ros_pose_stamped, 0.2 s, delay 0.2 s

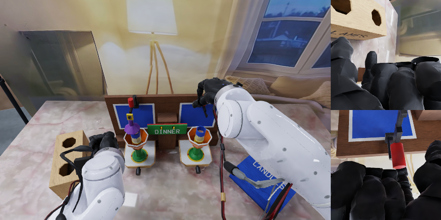R 537 -106 332, 30 65 -70, -91 42 0, 34, tips -19 -128 181, -15 -174 184, -18 -134 104, -4 -136 98, 14 -135 95. L 392 237 203, -1 59 -81, 100 -3 -3, 28, tips 9 134 195, 10 173 183, 1 131 108, 14 131 99, 30 132 94. Camera 84 -9 723, 71 2 -70, 3 -100 0
right_pose: {position: {x: 0.5374, y: -0.1058, z: 0.3322}, orientation: {x: -0.497, y: 0.778, z: 0.208, w: 0.325}}
right_gripper: {position: 0.0336}
right_thumb: {thumb_x: -0.0187, thumb_y: -0.1277, thumb_z: 0.1807}
right_index: {index_x: -0.0154, index_y: -0.1739, index_z: 0.1839}
right_middle: {middle_x: -0.0179, middle_y: -0.1340, middle_z: 0.1041}
right_ring: {ring_x: -0.0040, ring_y: -0.1360, ring_z: 0.0979}
right_little: {little_x: 0.0136, little_y: -0.1346, little_z: 0.0952}
left_pose: {position: {x: 0.3919, y: 0.2365, z: 0.2033}, orientation: {x: -0.683, y: -0.660, z: -0.213, w: 0.227}}
left_gripper: {position: 0.0277}
left_thumb: {thumb_x: 0.0092, thumb_y: 0.1340, thumb_z: 0.1949}
left_index: {index_x: 0.0100, index_y: 0.1729, index_z: 0.1829}
left_middle: {middle_x: 0.0008, middle_y: 0.1306, middle_z: 0.1082}
left_ring: {ring_x: 0.0139, ring_y: 0.1309, ring_z: 0.0987}
left_little: {little_x: 0.0302, little_y: 0.1315, little_z: 0.0939}

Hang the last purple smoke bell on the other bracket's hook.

right_pose: {position: {x: 0.5385, y: -0.1076, z: 0.3339}, orientation: {x: -0.496, y: 0.780, z: 0.206, w: 0.321}}
right_gripper: {position: 0.0378}
left_pose: {position: {x: 0.3919, y: 0.2367, z: 0.2034}, orientation: {x: -0.684, y: -0.660, z: -0.214, w: 0.226}}
left_gripper: {position: 0.0300}
left_thumb: {thumb_x: 0.0095, thumb_y: 0.1338, thumb_z: 0.1949}
left_index: {index_x: 0.0102, index_y: 0.1727, index_z: 0.1828}
